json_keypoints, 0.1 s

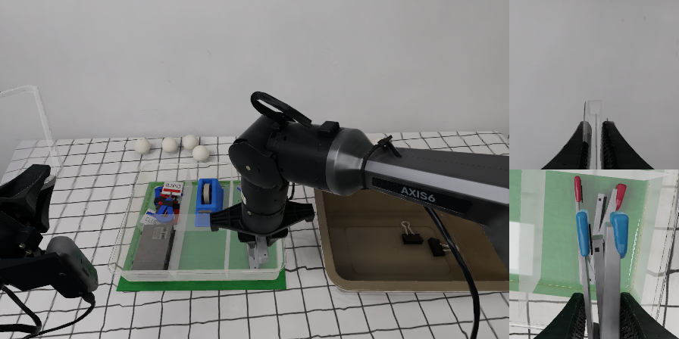R 281 21 105, 12 5 -99, 12 -99 -3, 18. L 267 283 269, 100 -6 0, 0 0 -100, 6. Camera 13 18 546, 69 2 -73, 0 -100 -3
{"right": {"points": [266.6, 15.9, 224.5, 278.5, 40.3, 106.1, 283.1, 2.4, 104.9]}, "left": {"points": [146.9, 290.1, 269.5, 266.7, 282.9, 256.5, 266.7, 282.9, 282.4]}}

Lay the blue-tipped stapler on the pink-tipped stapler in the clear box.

{"right": {"points": [286.1, 28.5, 195.3, 299.3, 46.6, 76.3, 300.0, 13.8, 75.9]}, "left": {"points": [146.8, 290.0, 269.6, 266.6, 282.7, 259.7, 266.6, 282.7, 279.7]}}
